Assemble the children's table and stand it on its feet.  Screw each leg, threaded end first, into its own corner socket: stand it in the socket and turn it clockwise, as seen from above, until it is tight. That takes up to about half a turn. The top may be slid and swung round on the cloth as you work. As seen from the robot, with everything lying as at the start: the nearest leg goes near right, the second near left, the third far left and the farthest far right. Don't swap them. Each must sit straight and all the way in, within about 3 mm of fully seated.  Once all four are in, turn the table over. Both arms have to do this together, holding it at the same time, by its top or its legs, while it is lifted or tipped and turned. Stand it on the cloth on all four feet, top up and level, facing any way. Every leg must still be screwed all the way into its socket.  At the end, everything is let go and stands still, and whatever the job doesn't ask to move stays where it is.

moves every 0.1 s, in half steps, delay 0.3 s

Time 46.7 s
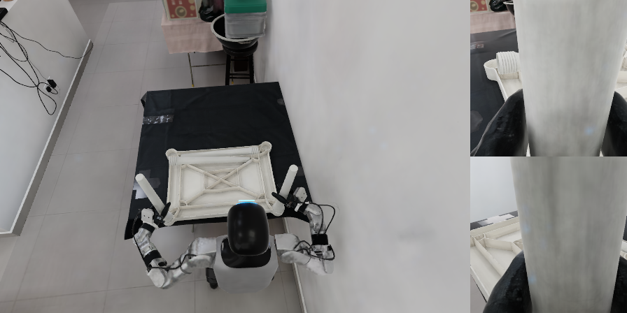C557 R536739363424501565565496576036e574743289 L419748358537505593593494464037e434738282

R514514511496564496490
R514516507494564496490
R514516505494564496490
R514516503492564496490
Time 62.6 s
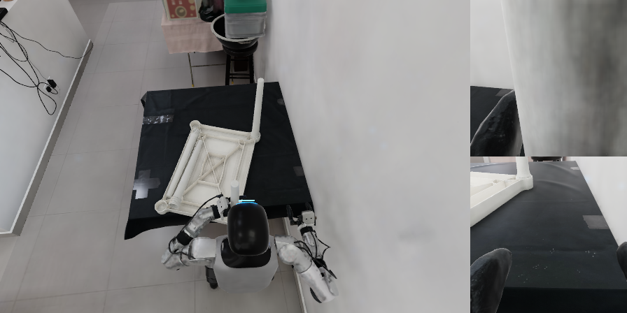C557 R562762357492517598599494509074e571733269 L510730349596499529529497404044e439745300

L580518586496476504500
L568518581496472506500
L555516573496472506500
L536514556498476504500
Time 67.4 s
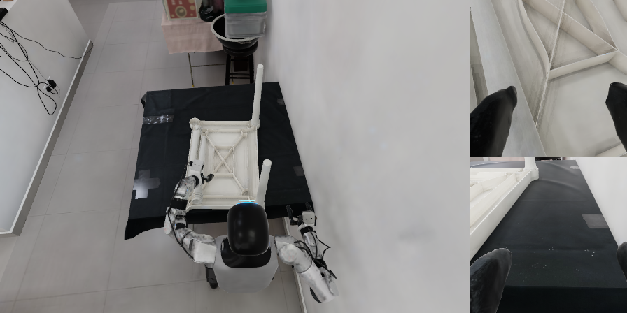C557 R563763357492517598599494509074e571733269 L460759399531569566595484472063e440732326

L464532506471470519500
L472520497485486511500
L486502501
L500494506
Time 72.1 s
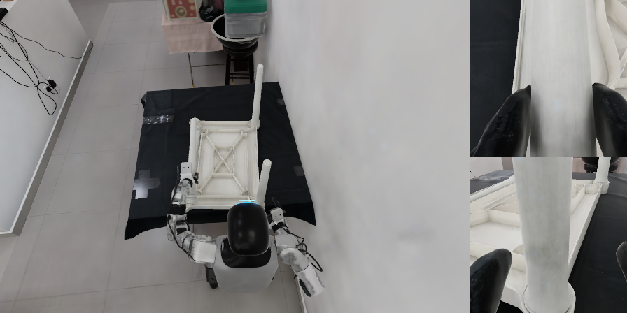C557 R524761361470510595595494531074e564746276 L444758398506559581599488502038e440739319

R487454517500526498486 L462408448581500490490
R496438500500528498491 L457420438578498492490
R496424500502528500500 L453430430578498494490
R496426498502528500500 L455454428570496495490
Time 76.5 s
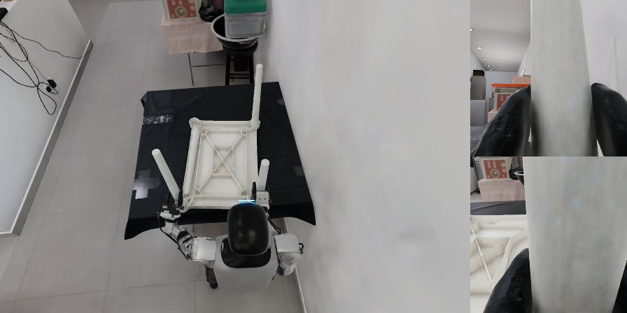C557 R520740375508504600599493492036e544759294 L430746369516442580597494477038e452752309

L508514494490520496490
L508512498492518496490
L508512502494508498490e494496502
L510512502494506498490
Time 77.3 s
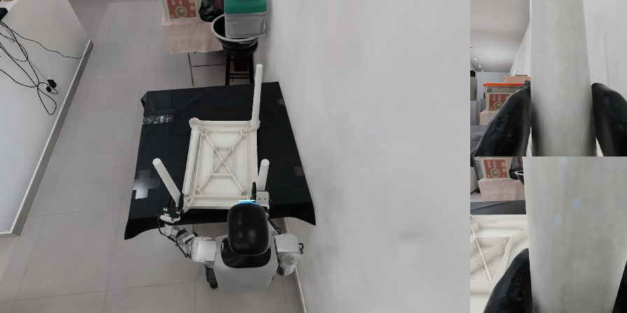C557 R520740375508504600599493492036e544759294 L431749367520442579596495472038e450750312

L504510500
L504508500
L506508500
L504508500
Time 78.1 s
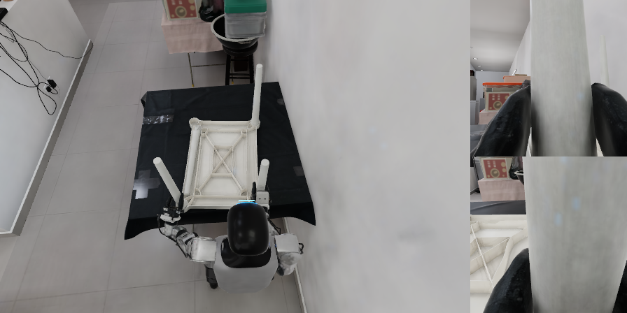C557 R520740375508504600599493492036e544759294 L431749367520442579596495472038e450750312

L504506500
L504506500
L504506500
L504508498498502498519
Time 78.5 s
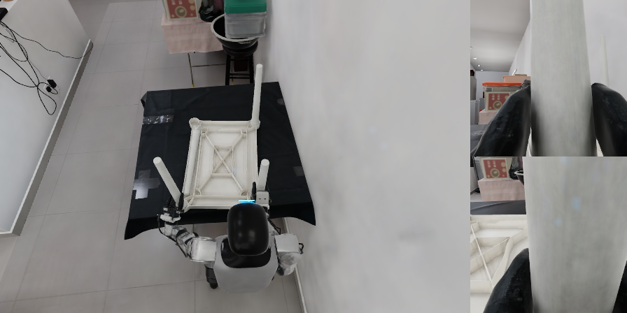C557 R520740375508504600599493492036e544759294 L431749367520442579596495471038e450750312

L504508498498502498519
L504506498498500500515
L496490502
L493474512480466509500
L493464520453436512500
L517438529441426511500
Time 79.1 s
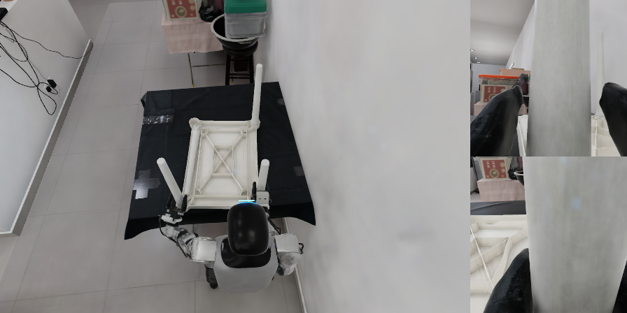C557 R520739375509504600599493492036e544759294 L432752367520445581595491470055e451751309

L518424543438418507500
L503430530438412499500
L481444513440410491500
L474470493462408490500
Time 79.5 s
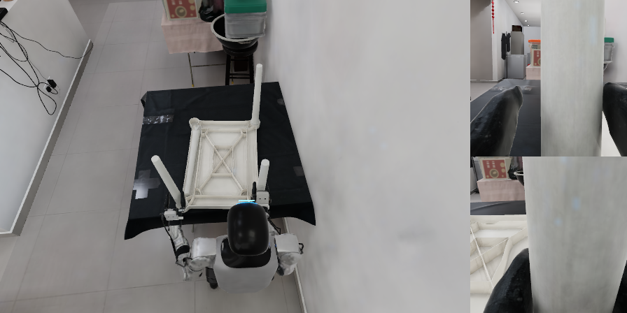C557 R520739375509504600599493492036e544759294 L429749369489473596599489509055e453753289

L475490479478408497500
L481504477490440504490
L491502486494472506490e509502516
L494500492498492506460
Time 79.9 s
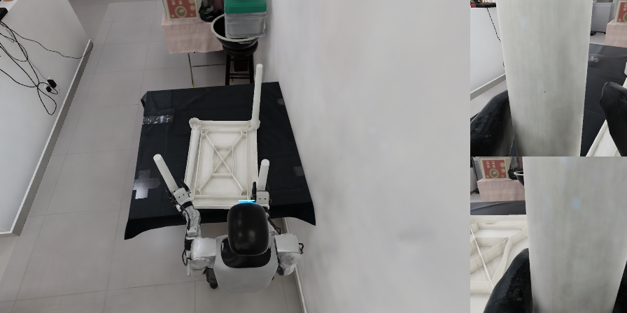C557 R520739375509504600599493492036e544759294 L428740373440502580580493560055e457755293

L498498498500498502460
L500500498502500500464
L500498498500500500464
L504506502500522500464
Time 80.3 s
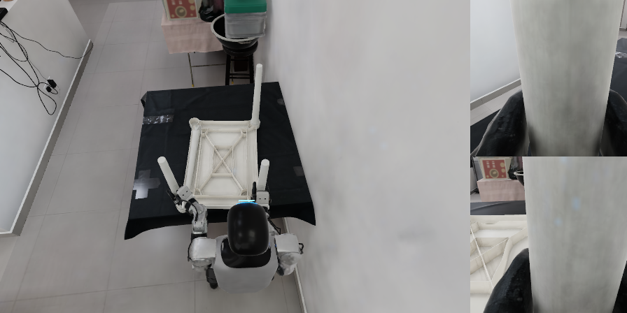C557 R520739375509504600599493492036e544759294 L426740371426503567567497574037e461756298

L510514508500544500490
L514516511500558498490
L514520509498562496490
L516520507496562494490
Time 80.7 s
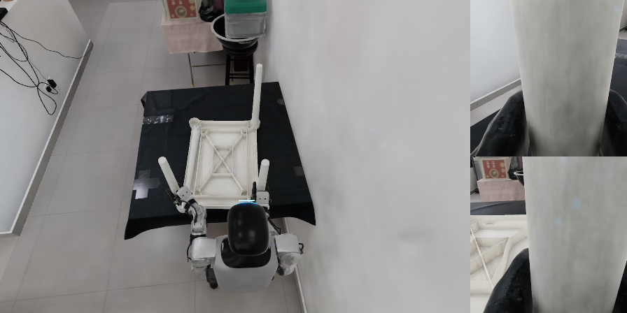C557 R520739375509504600599493492036e544759294 L427740371431502572572497569037e459756296

L514520507494562494490
L514520505494562494490
L514522501492564494490
L512522497492562494490
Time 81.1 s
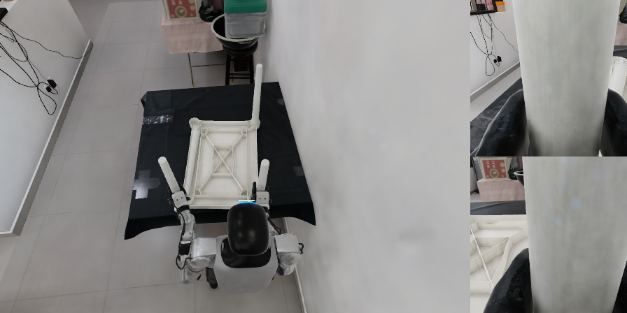C557 R520740375509504600599493492036e544759294 L429740373462499593593497537036e450752286

L510520494494560494490
L510516492494560492490
L508516490494562494490
L509514488494562496490
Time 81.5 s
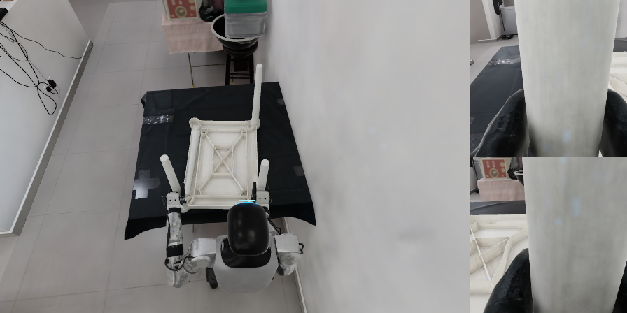C557 R520740375509504600599493492036e544759294 L433741375502500600600498498036e442746284

L509514488494560496490
L507514486494560498490
L505516484494560498490
L503512482494560498490
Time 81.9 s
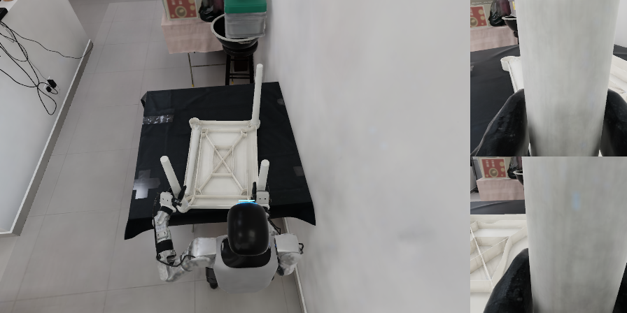C557 R521740375509504600599493492036e544759294 L436742374540500592592497460036e436742289

L503506480494560498490
L499508484494538500490
L497508488494516500490
L496506490
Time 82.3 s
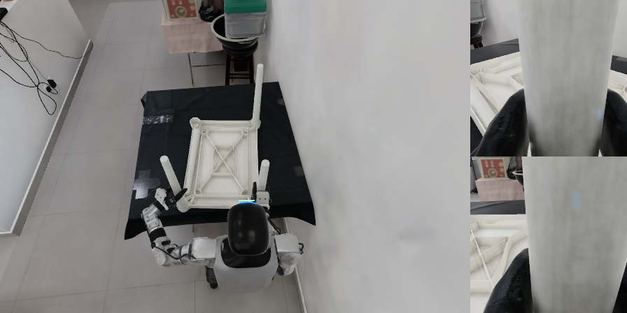C557 R521740375509504599599493491036e544759294 L438742373572499570570495428036e433739301

L496506494
L496506494
L496506494
L496506494
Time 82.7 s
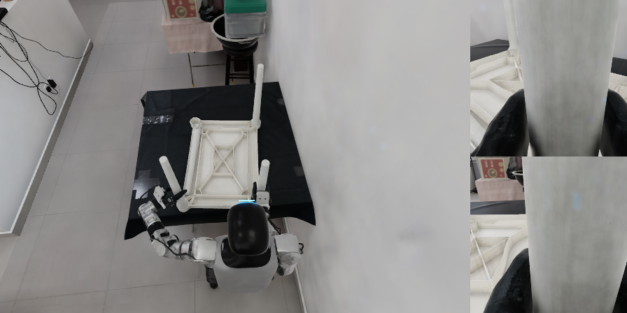C557 R521740375509504599599493491036e544759294 L439742372579500561561495421036e432737308

L496506496
L498504498
L498504498
L500504498
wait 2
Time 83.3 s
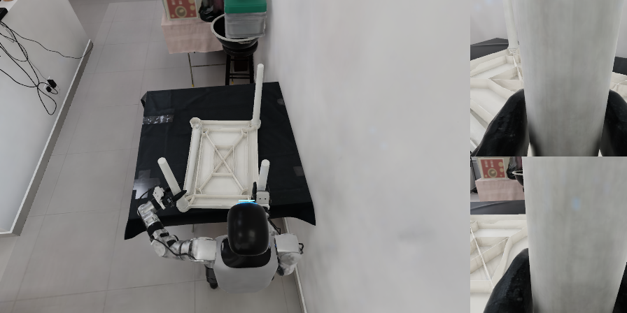C557 R521740375509504599599493491036e544759294 L439742372579500561561495421036e432737307

R498488504 L500492492
R498476506500498500490 L501484484
R498478510500494502490 L503482468
R497488514500490502490 L506482456
R493500524498486502490 L509482442506500498490
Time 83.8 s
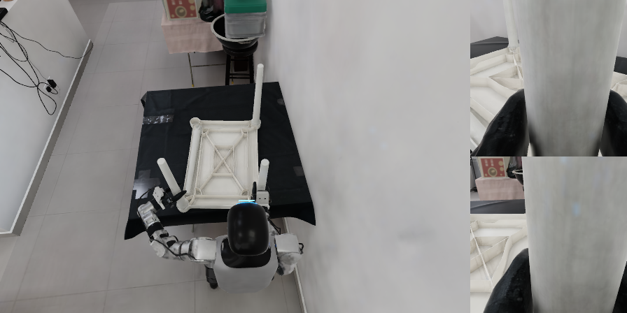C557 R521739375509504599599492491036e544759294 L438742371579502561561494421037e432737306

R489504532498482500490 L513482429508500498490
R486508539498482500490 L520480423508502498490e498482416
R484508543498482502490 L523480425508504498490e500478422
R478508549496482502490 L529480431510506496490
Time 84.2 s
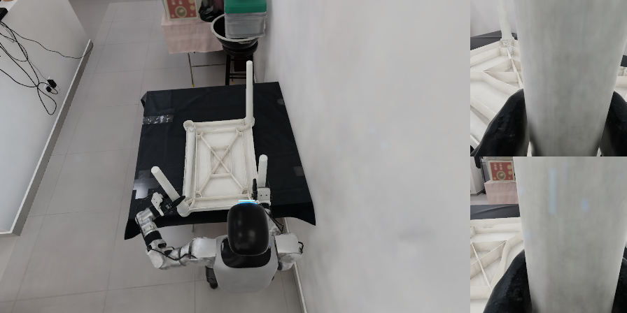C557 R520736377503503600600493497036e544759299 L438742363576504565565493424037e431736295

R474510553496482502490 L531478439512506495490
R463514554494480502490 L531476445512504497490
R459518556494480502490 L533476443510506498490
R451516560494478502490 L532476451510506496490
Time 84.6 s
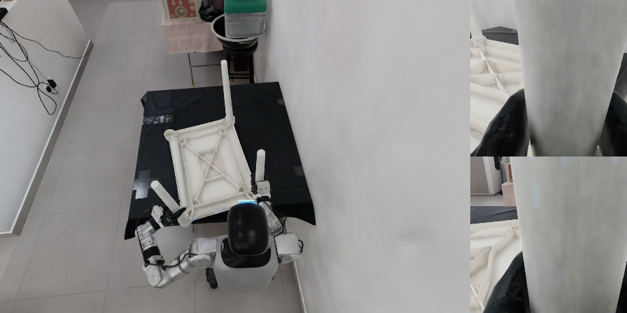C557 R517735384493501600599493507036e544759305 L440742351574505567567492426037e431734281

R445514562494478502490 L530478459510504496490
R439512563494478502490 L530478467510502498490e512480466
R437514565494480502490 L531480471508502498490e511480468
R429514567494478502490 L533480477508504496490
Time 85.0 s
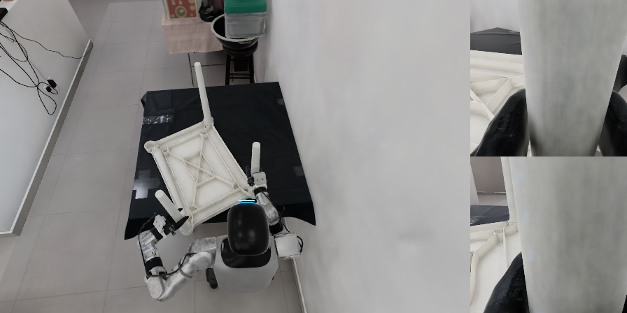C557 R511736394483502598598493517036e544757314 L443742342574504568568493427037e435732272

R425510567496480502490 L535480484510506496490
R419510564496478502490 L531482487508504498490
R413512562494478502490 L530484491508506498490
R420510550494480502490 L530484493508508498490
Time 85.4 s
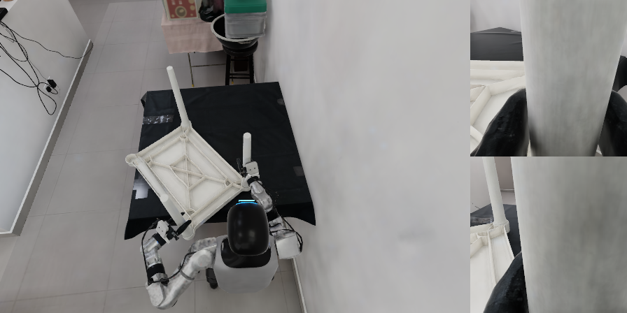C557 R501737405472503596596493528036e540752324 L446741338571504570570492429037e437729267

R428512541494484502490 L526484497508508498490
R445522528494488502490 L522494497508508498490
R455530518496490502490 L522504497510508498490
R468526505496492500490 L520500495510510496490
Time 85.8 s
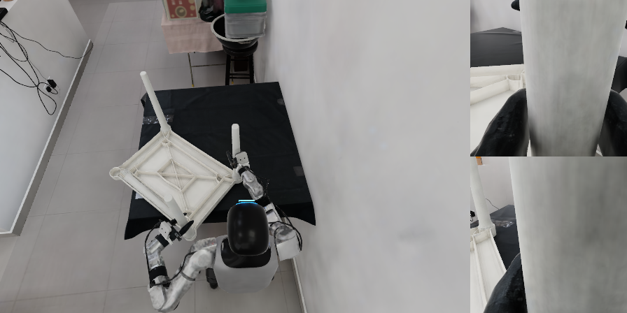C557 R489737416463503593592493537036e535745333 L448741337569504572572492431037e439729265

R472518497494492500490 L516496495508508498490
R476518493490492498490 L514496493504510500490
R476518493490492498490 L514496493502508498490
R476518493490492498490 L514496493502508498490
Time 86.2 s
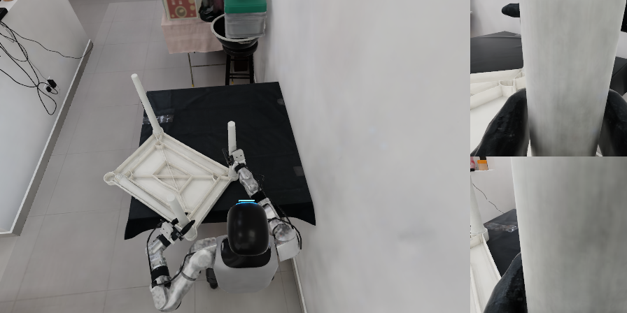C557 R485738420461500592592494539036e531741337 L449742338569502572572494431037e440731265

R476518493490492498490 L514494493502508498490
R476518493490492498490 L514494493504508500490
R476518493490492498490 L514494493504508500490
R476518493490492498490 L514494493504508500490
R476518493490492498490 L514496493502508498490
R476518493490492498490 L514496493502508498490
R476518493490492498490 L514496493502508498490
R476518493490492498490 L514494493502508500490
R476518493490492498540 L514494493504508500490
R476518493490492498540 L514494493504508500490
R480518493490494498533 L514494493504508498490
R498516500492500496513 L514496493502508498490
R530512467496504498500 L514496493502508498490
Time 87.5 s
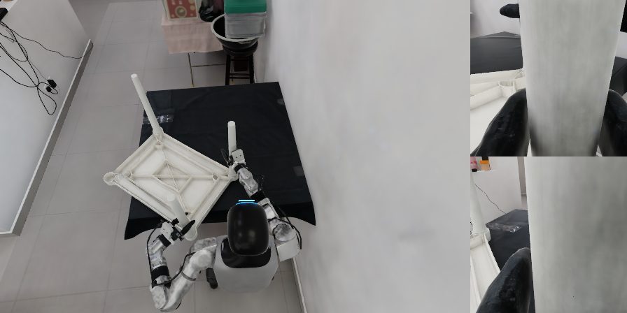C557 R483738419459500591591495541051e531741336 L449742338569502572572494431037e440731265

R549506432 L514496495502508498490
R562492405 L526494499504520498490
R565482401504502500500 L538494504504532498490
R586492414504508500500 L566496501502538498490
